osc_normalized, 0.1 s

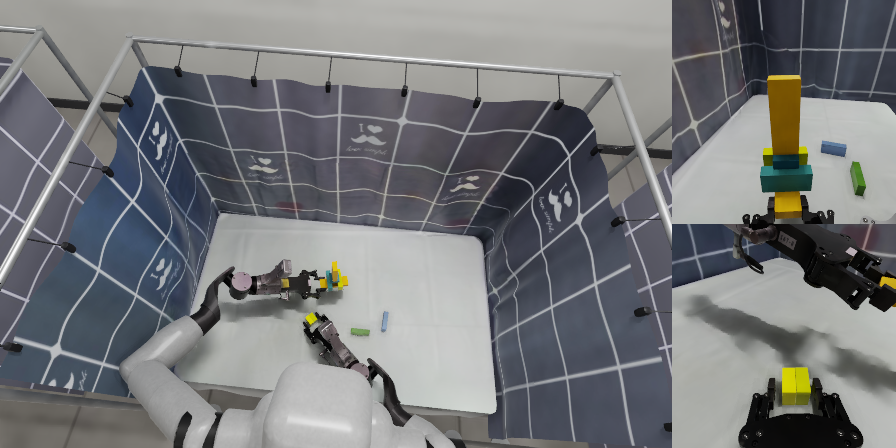R 338 72 13, 67 65 -35, 70 -72 0, 43. L 436 55 109, 23 -91 -34, -97 -25 0, 30. Camera 40 -15 1272, 47 3 -88, 10 -99 2

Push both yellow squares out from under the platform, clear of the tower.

[0.001, -0.002, 0.003, 0.000, 0.000, 0.000, -0.26, 0.000, 0.000, 0.000, 0.000, 0.000, 0.000, 1.00]
